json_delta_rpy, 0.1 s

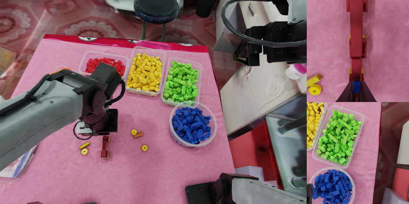R 280 -277 313, 48 -1 -88, -1 -100 0, 98. L 227 99 61, 0 -1 -100, -7 -100 1, 8. Camera 66 12 560, 43 -15 -89, -14 -99 9

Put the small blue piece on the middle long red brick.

{"left": {"position": {"x": -0.1, "y": 0.1, "z": -0.8}, "grip": 0.01}}
